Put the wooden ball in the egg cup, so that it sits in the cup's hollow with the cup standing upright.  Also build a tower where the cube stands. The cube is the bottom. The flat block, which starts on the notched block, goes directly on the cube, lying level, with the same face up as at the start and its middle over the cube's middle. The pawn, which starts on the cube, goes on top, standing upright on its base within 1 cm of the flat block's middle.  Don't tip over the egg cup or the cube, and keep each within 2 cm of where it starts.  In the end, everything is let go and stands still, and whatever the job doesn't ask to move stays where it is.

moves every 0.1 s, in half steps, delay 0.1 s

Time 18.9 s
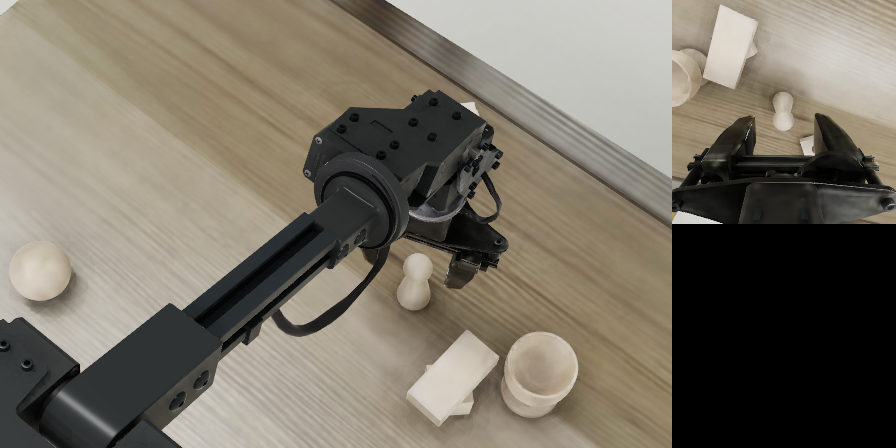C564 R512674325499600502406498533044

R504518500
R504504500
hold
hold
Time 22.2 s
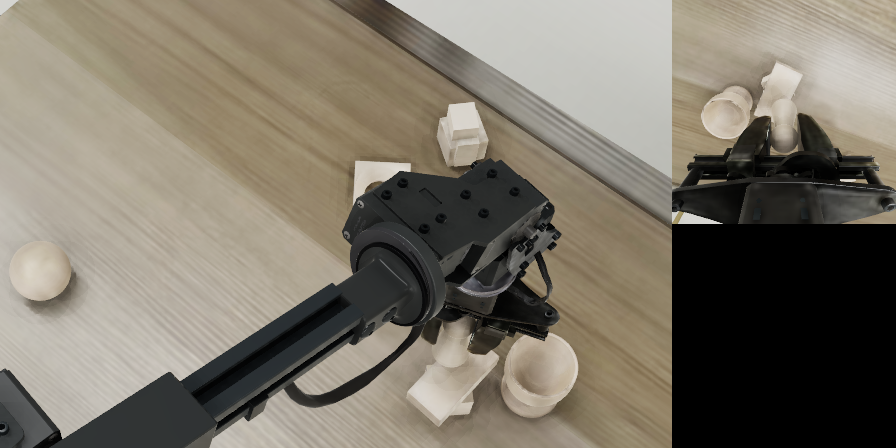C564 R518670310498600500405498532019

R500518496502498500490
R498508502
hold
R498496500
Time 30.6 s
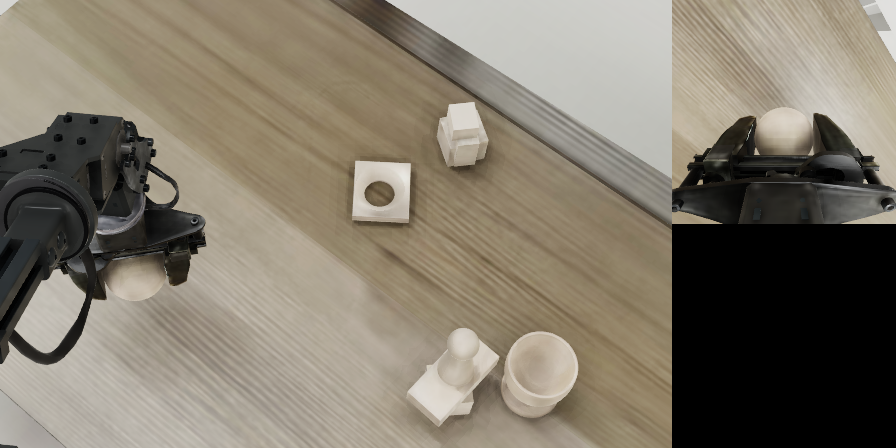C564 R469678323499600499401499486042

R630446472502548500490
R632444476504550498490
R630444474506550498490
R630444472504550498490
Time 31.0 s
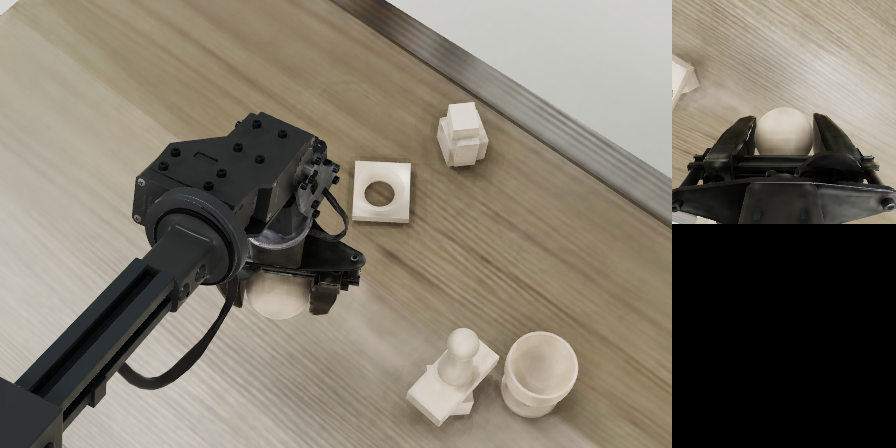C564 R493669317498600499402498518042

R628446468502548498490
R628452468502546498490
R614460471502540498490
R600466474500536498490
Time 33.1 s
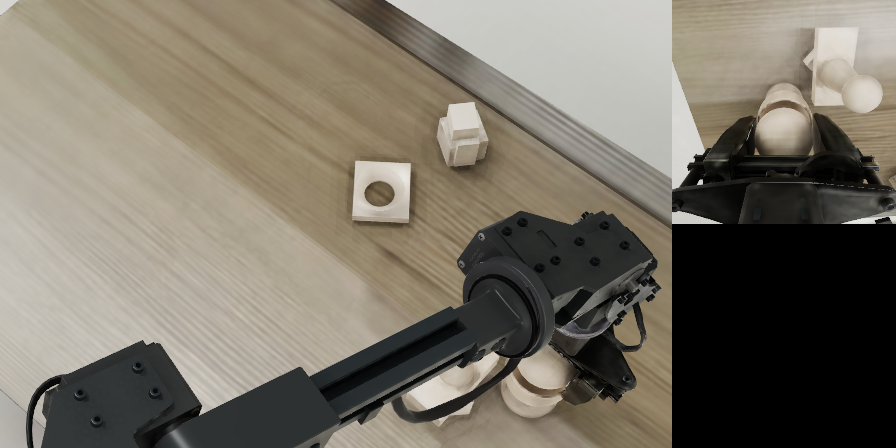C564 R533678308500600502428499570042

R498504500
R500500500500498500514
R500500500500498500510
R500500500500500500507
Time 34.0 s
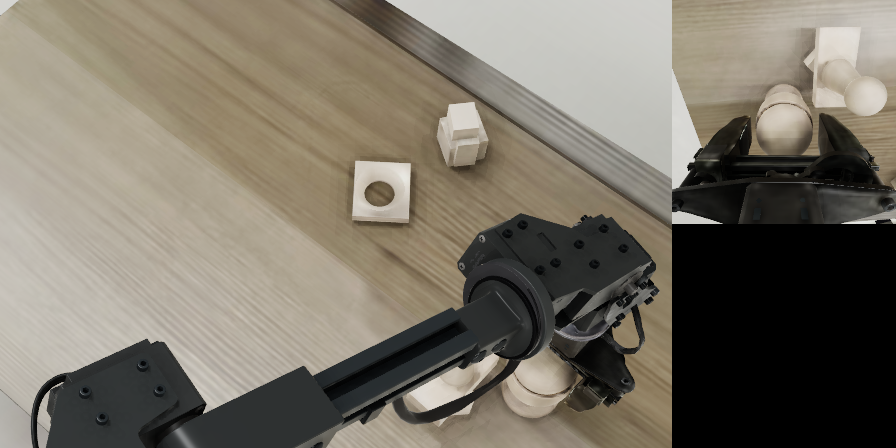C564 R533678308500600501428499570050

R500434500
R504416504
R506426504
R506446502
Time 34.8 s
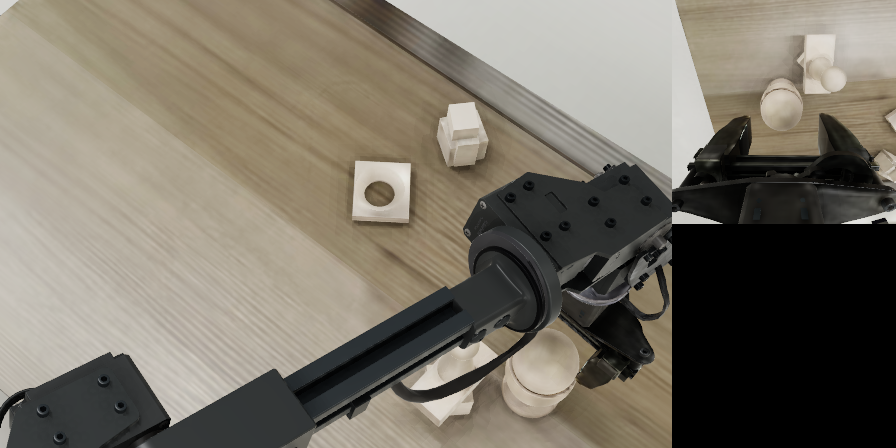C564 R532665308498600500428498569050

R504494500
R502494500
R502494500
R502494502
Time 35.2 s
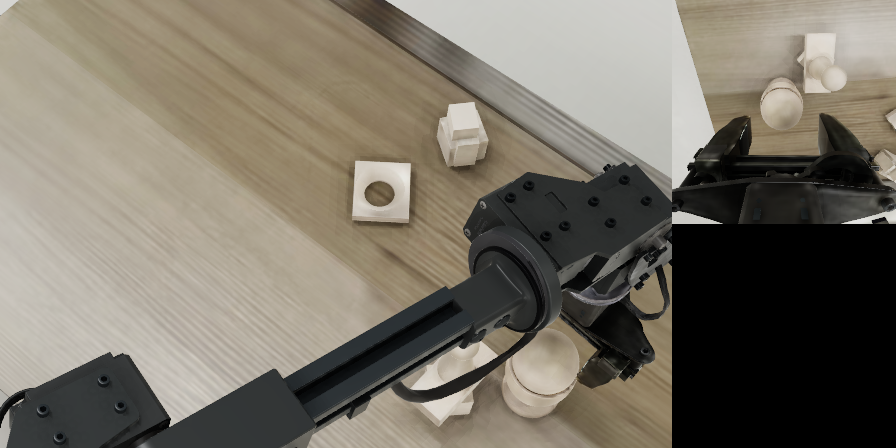C564 R532665308498600500428498569050

R502494500
R502494500
R502494500
R500494502
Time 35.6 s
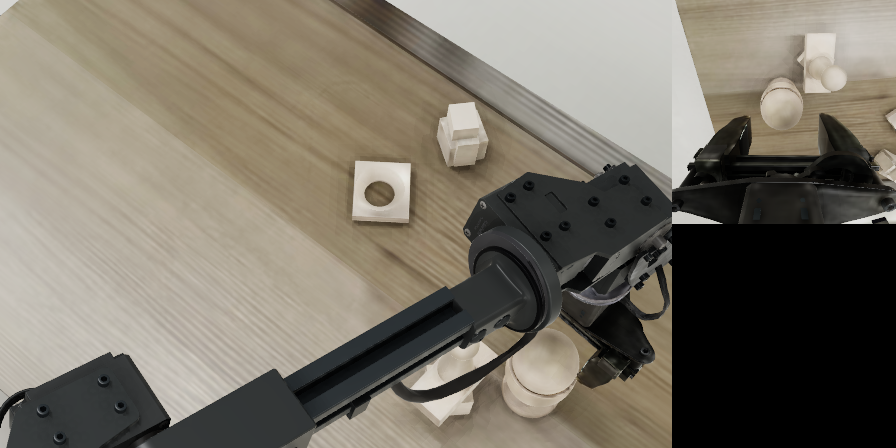C564 R532665308498600500428498569050

R500494502
R502496500
R502496500
R502496500
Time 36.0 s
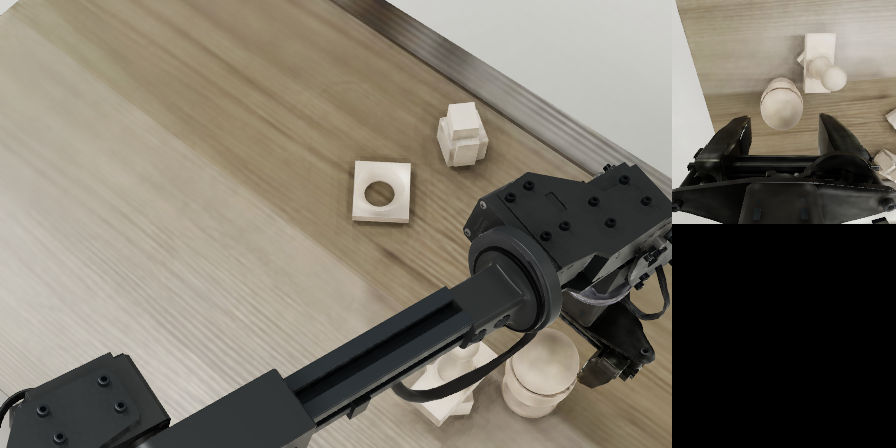C564 R532665308498600500428498569050

R502496500
R500496500
R502496500
R502496500
hold
R502494502
R502496500
R500496500
R500496500
R502496500
R500496500
R502494500
R502494502
R502496502
hold
R500496500
R500496500
R500496500
R502494500
R502496500
R502496500
done
